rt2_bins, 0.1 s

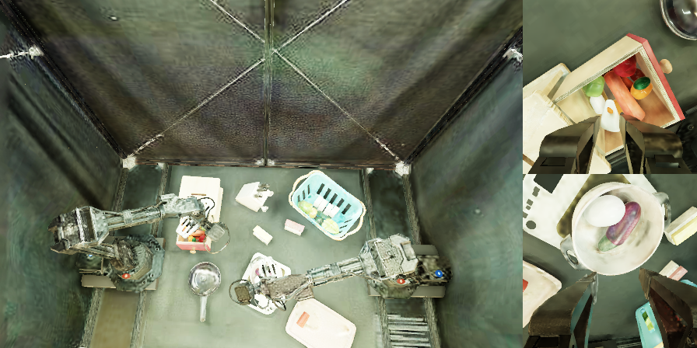R -57 -30 141, 25 1 -97, 92 31 25, 42. L 128 250 119, 3 15 -99, -83 55 5, 20. Camera -210 6 1259, 43 1 -90, 3 -100 0

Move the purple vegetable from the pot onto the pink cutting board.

0 130 130 128 132 130 115 82 128 128 128 128 128 128 176
